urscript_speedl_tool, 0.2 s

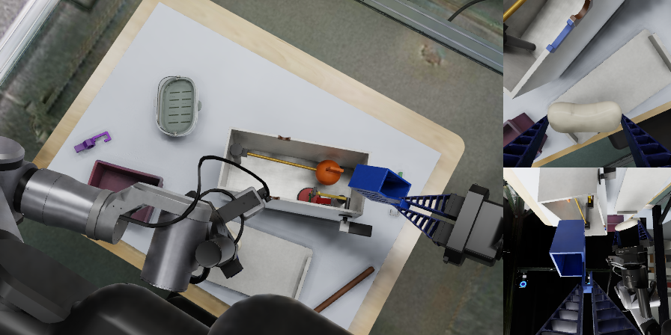R 235 829 107, -79 48 39, -42 4 -91, 12. L -57 998 80, 19 97 14, 54 1 -84, 95. Camera 1125, 0 98 20, 100 0 0

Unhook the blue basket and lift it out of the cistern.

speedl(in_tool([0.008, 0.002, -0.003, 0.00, 0.02, 0.01]), a=5) # right
rq_move(255) # right
speedl(in_tool([0.022, 0.087, 0.032, 0.05, 0.01, -0.21]), a=5) # left
rq_move(49) # left
